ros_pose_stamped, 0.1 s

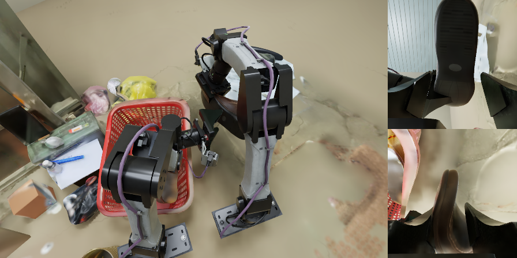R 402 -183 274, 17 21 -96, 22 -96 -18, 42. L 294 -160 293, -1 -100 -9, -16 10 -98, 87. Camera -18 35 895, 46 -16 -88, -33 -95 0
right_pose: {position: {x: 0.4024, y: -0.1833, z: 0.2741}, orientation: {x: -0.985, y: -0.102, z: -0.094, w: 0.099}}
right_gripper: {position: 0.0418}
left_pose: {position: {x: 0.2940, y: -0.1598, z: 0.2933}, orientation: {x: 0.055, y: -0.738, z: 0.670, w: 0.057}}
left_gripper: {position: 0.0866}

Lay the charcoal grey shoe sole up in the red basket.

right_pose: {position: {x: 0.4021, y: -0.1832, z: 0.2738}, orientation: {x: -0.985, y: -0.102, z: -0.093, w: 0.099}}
right_gripper: {position: 0.0000}
left_pose: {position: {x: 0.2921, y: -0.1606, z: 0.2941}, orientation: {x: 0.061, y: -0.737, z: 0.670, w: 0.066}}
left_gripper: {position: 0.0870}
